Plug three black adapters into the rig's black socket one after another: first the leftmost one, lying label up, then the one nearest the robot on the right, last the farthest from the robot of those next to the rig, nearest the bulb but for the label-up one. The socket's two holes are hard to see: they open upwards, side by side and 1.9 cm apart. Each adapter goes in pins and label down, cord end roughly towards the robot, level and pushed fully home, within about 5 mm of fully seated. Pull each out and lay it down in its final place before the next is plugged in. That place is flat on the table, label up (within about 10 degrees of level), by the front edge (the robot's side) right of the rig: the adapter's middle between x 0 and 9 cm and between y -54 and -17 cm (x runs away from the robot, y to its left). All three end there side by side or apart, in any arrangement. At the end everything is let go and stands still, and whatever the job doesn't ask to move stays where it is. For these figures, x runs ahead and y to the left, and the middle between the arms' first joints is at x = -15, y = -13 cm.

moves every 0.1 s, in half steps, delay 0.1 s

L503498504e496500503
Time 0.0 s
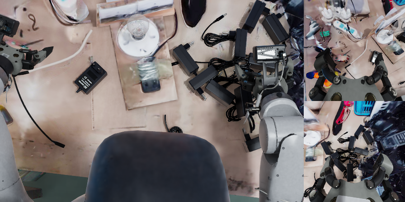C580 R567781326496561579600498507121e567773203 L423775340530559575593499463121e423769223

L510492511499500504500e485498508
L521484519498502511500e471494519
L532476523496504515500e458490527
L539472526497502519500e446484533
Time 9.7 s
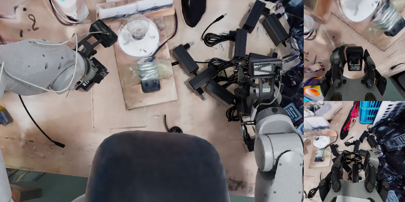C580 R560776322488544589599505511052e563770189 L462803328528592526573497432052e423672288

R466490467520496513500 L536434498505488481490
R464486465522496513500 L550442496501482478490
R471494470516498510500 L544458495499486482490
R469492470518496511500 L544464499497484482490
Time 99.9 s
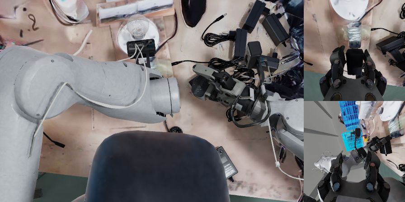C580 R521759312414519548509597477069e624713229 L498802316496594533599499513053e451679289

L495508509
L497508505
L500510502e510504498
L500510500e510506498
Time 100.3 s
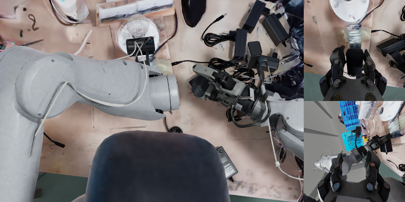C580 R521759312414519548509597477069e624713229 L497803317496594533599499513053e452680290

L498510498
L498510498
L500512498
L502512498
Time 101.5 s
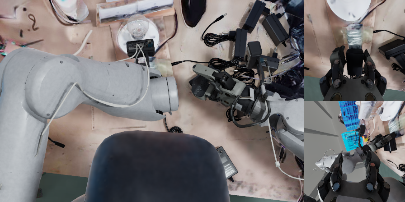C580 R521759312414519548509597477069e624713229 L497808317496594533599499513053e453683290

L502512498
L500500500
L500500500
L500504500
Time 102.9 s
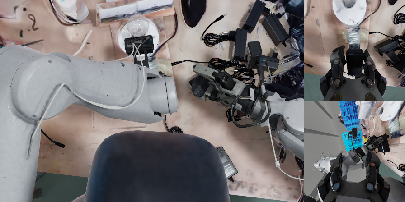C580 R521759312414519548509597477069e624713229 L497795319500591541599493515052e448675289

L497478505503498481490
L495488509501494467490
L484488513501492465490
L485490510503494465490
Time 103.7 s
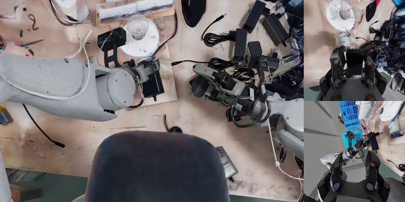C580 R521759312414519548509597477069e624713229 L496788324539580546583448520052e423674289

L485494508501492465490
L485494508501492465490
L487494508498494464490
L487494508499492466490
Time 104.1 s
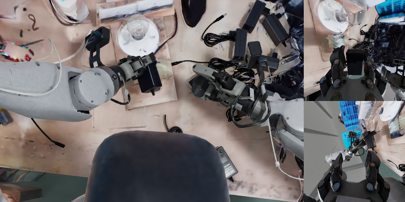C580 R521759312414519548509597477069e624713229 L494785326557566548564427523052e410680287

L486492514501492465490
L488492512500494464490
R482514503 L484494515501492465490
R462526506 L486494512501492465490
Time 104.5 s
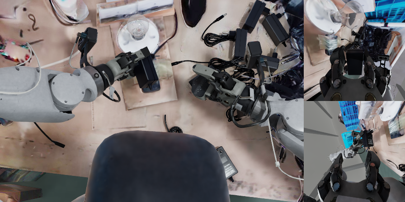C580 R520759313414519548508597477069e624714231 L492782329570548552541412525052e401688285

R452534504 L490492512500492464490
R452534502 L490492514500492464490
R456532503 L490494512501494467490
R462526502 L490496512502494473490
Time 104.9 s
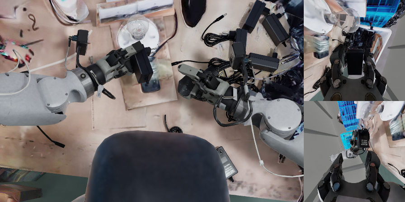C580 R511766314414519548508597477069e621718238 L491780332578527556515404525052e396698283

R468522503 L493498509501494480490
R482514501 L497500505500498488490e479534483
R486512500 L499498504498498490490e474536478
R486510504 L495494507500496488490
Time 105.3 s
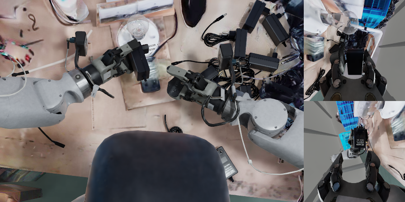C580 R507769314414519548508597477069e618720242 L490779333579518558504403525052e394704281

R486510502 L497496505500498488490
R488510502 L497498505500498490490
R488510502 L497496505501498492490e485528482
R488510502 L499496504501498492490e482532478
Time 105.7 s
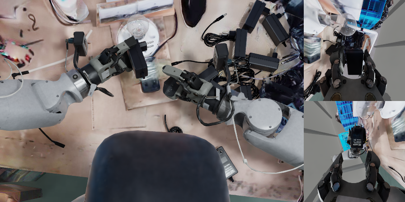C580 R504770315414519548508597477069e617722244 L489778334580512559497403524052e392709278

R488510502e494516503 L497496507500496490490
R492508501e496514501 L498498502501498492490
R496502503
Le493508493
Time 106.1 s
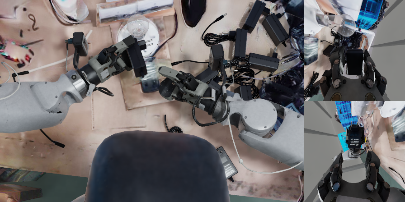C580 R502772314414519547508597477069e616724245 L488778335579508560492403524052e390713276

Le493508493
hold
hold
hold
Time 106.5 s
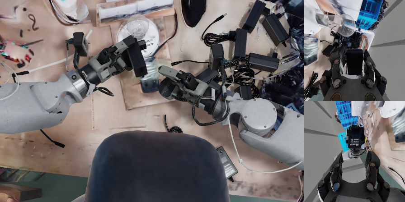C580 R502772315414519548509597477069e615724245 L489778335579508560491403524052e390714275

hold
hold
hold
hold
R478506514
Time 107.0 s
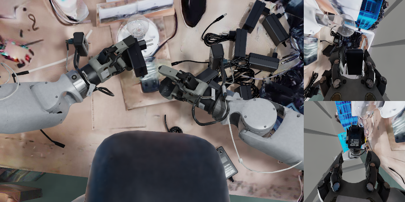C580 R502772315414519548509597477069e614724246 L489778335579508560491403524052e389714275

R461508522
R455506521
R462506518
R474504512
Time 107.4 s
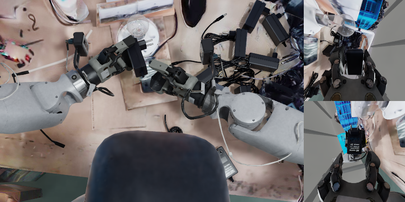C580 R495773320414519548509597477069e611726251 L489778335579508560491403524052e389714275

R479504509
R483504509
R483504507
R485502506
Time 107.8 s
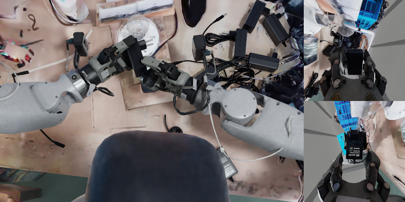C580 R491774321414519548509597477069e607728254 L489778335579508560491403524052e389714275

R487502506
R487502508
R487502506
R492502503e494512499
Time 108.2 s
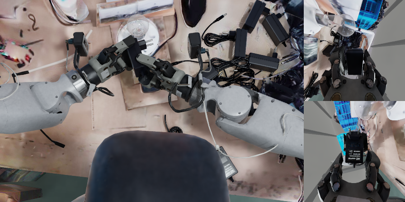C580 R489774323414519548509597477069e606729255 L489778335579508560491403524052e389714275

R496500501500500500460e499510496
R500500500500500500460
R500500500500500500460
R500500500500500500460
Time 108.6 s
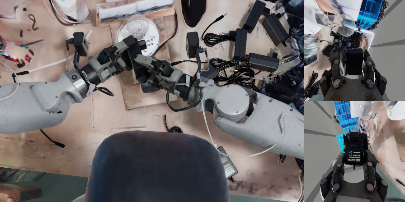C580 R488775323414519548509597477053e605730255 L489778335579508560491403524052e389714275

R500500500500500500460
R500500500500500500460
hold
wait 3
L500500500500500500517
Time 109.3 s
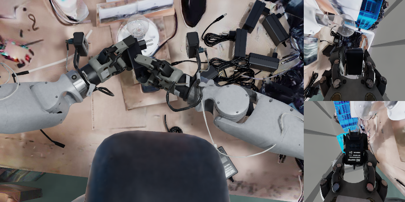C580 R488775323414519548509597477053e605730255 L489778335579508560491403524052e389714275

L500500500500500500517
L500500500500500500514
hold
hold
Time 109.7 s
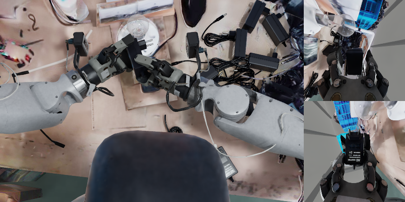C580 R488775323414519548509597477053e605730255 L489778335579508560491403524067e389713275

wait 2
L481498485
L461496470
R526498484503500495490 L457496468
R552498468507498491490 L463494473e461498460
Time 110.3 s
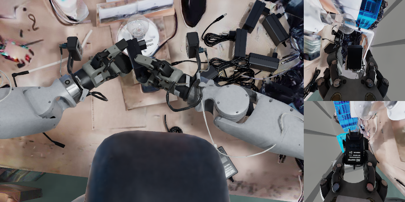C580 R490774322414519548510597478053e607729253 L483777330579508560492403524067e385713271

R561500464506498489490 L468494477e463502459
R557510465513498482490 L480500487
R553520463520496475490 L495500497
R551524462522496470490
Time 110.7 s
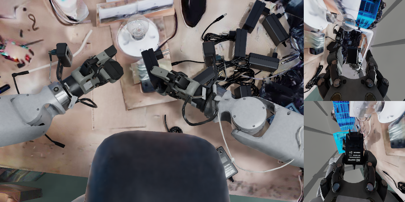C580 R501777315416526548523597489053e614725246 L479777327579508560491403524067e380713266

R551522464522498470490 Le492508487
R551520462522496470490e528486449 Le492510485
R552524459520496471490e528488445
R554524457520498473490
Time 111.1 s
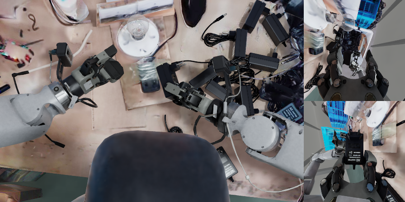C580 R512782307422536551545589506053e620721237 L479777327579508560491403524067e380714265

R556524455520498471490
R534516470510500484490
R532512473508500485490 Le492510485
R542518461514496475490 Le492512485
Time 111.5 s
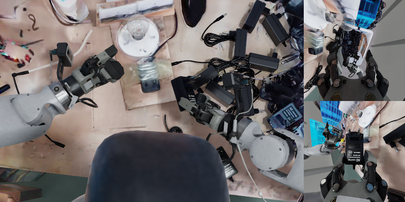C580 R520785301428543554559579517053e624718228 L479776327580508560492403524067e379714265

R535514468509498482490
R537514468510500484490
R546516458515498477490
R542518461509500480490
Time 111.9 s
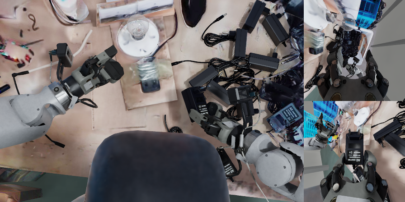C580 R529789294434548557570566526053e626715220 L479776327579508560491403524067e379715263

R543516463509500482490
R548518456513498478490
R544520457509500480490 Le494508487
R544518457509500482490 Le494510487
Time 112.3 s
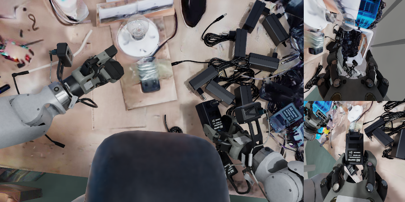C580 R538792287440552561579553532053e627710210 L479777327580508560492403524067e379716263

R549518454511500478490
R549520454507502479490
R547516454507500481490
R551518451511500480490
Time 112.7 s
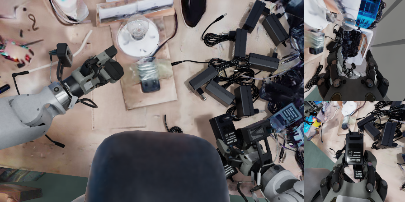C580 R548795278448555565585537538053e627706202 L479776327579508560491403524067e378716262

R553520451509502480490
R553522449507500479490
R555520449510500476490
R555520451509502478490e496472488
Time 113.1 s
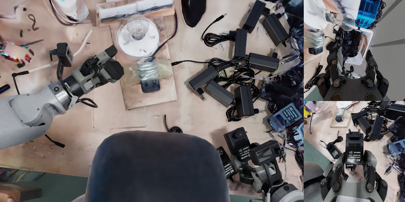C580 R558798269456556570589519541053e626701195 L479776327579508560491403524067e378717261

R553528449507502479490e498478498 Le494506491
R550534447506498477490 Le494508489
R547534450503498479490
R528544471496500485490
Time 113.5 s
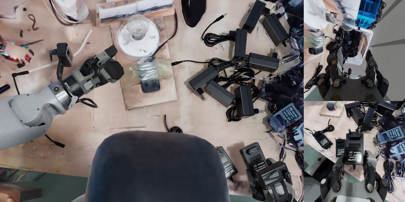C580 R568803260465558573591502542053e626699195 L479777327579508560491403524067e378718261

R510550486489502492490
R495544495489500496490
R498536498491498495490
R498530498493498497490
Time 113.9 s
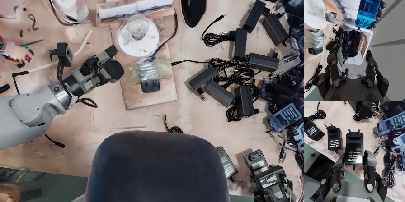C580 R570812258469565569591500542053e626702198 L479776327579508560491403524067e378718260

R500522500496500499490
R498514500
R498512500
R500514500
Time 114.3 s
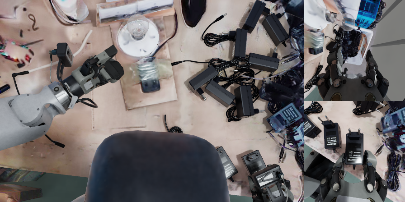C580 R570816258469567568591500542053e627705201 L479777327579508560491403524067e378718260

R500514500
R500514498
R498514498
R497512496 Le496506490
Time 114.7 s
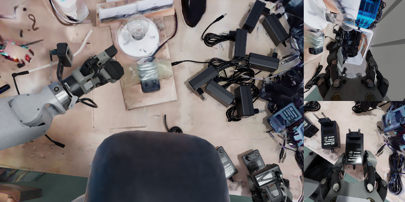C580 R570818259469567568591500542053e627707202 L479777327579508560491403524067e377718260

R497506496 Le496506490
hold
hold
hold
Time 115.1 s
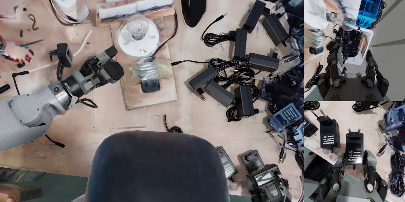C580 R570819259469567568591500542053e627708203 L479777327579508560491403524067e377719259

hold
hold
hold
hold
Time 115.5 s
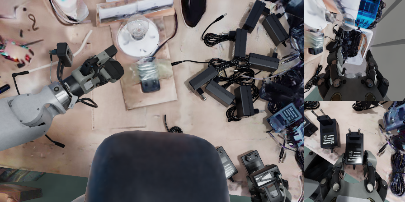C580 R570819258469567568591500542053e627708203 L479776327579508560491403524067e377719259

hold
hold
R500500500500500500514
R500500500500500500511
R500500500500500500508
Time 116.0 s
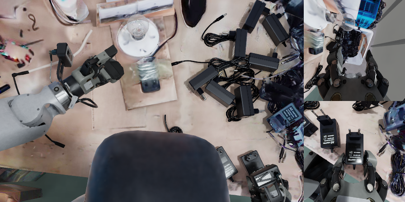C580 R570819258469567568591500542062e627708203 L479777327579508560491403524067e377719259

hold
hold
hold
R502466498
R505432493502500500500
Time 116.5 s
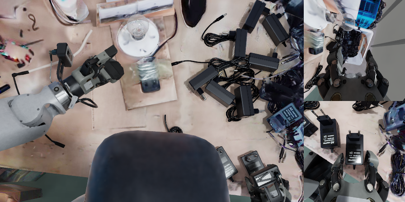C580 R569818257468568567591501543062e627705201 L479777327579508560491403524067e377719259

R507416503515502506500
R506420509522502509500
R503430506522502509500
R501432506524502510500
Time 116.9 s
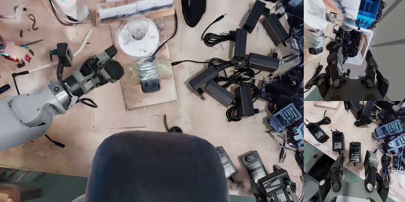C580 R570801259465556575591500542062e625697193 L479777327579508560491403524067e377719259

R500464500513500506500
R501492496
hold
hold
